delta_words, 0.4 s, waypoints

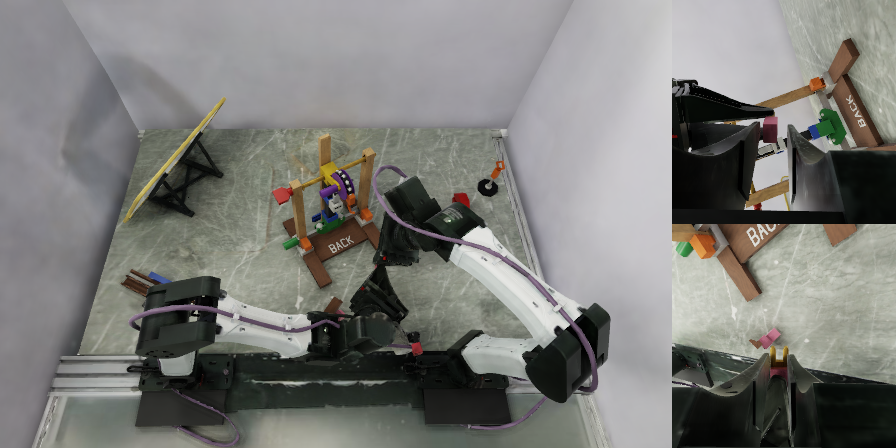R 108 782 385, -30 88 36, 94 34 -4, 17. L 103 794 349, 54 31 79, -35 93 -13, 27. Camera 963, 1 86 51, 100 -1 0

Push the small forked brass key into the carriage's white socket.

R right 0 close 17 L right 2 up 2 away 1 tipaway 0 open 1
